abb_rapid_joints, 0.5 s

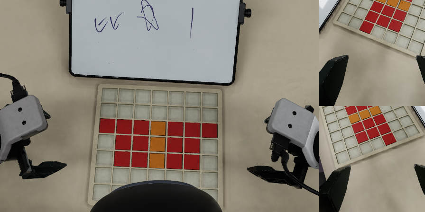R joints -11 -91 16 -15 53 21 46, 252 -176 90, 29 64 -71, 90 -43 -1, 81. L joints -50 83 -54 -9 -53 17 -46, 271 146 92, 23 -67 -71, -95 -32 0, 80. Camera -4 7 864, 39 -3 -92, -4 -100 2
T_ROB_R: MoveAbsJ [-11.3,-90.5,16.1,-15.1,53.4,21.0,46.4], vmax, fine, tool0;
T_ROB_R: g_MoveTo 81.2;
T_ROB_L: MoveAbsJ [-49.7,83.3,-53.9,-8.5,-53.3,17.1,-46.0], vmax, fine, tool0;
T_ROB_L: g_MoveTo 80.2;

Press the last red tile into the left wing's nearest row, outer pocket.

T_ROB_R: MoveAbsJ [-11.4,-90.5,16.2,-15.1,53.4,21.1,46.4], vmax, fine, tool0;
T_ROB_R: g_MoveTo 81.7;
T_ROB_L: MoveAbsJ [-48.9,83.4,-53.8,-8.2,-53.4,16.7,-45.6], vmax, fine, tool0;
T_ROB_L: g_MoveTo 81.4;
